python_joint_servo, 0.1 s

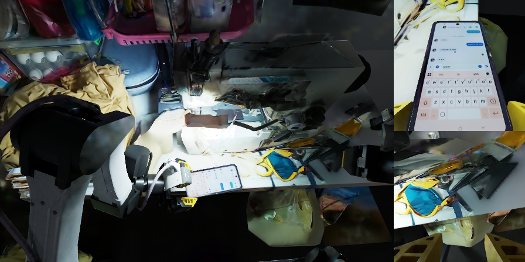R joints -45 66 43 -41 -16 -31, 220 -381 193, 49 -9 -87, -17 -99 0, 37. L joints -22 136 28 63 54 38, 238 -10 12, 8 -90 -43, -99 -10 2, 79. Camera 57 2 639, 49 -6 -87, -7 -100 3
right.servo_j([-0.787, 1.156, 0.745, -0.721, -0.283, -0.547])
right.gripper.move(0.037)
left.servo_j([-0.388, 2.381, 0.484, 1.098, 0.939, 0.657])
left.gripper.move(0.079)

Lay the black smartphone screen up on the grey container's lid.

left.servo_j([-0.379, 2.300, 0.457, 1.094, 0.963, 0.629])
left.gripper.move(0.039)
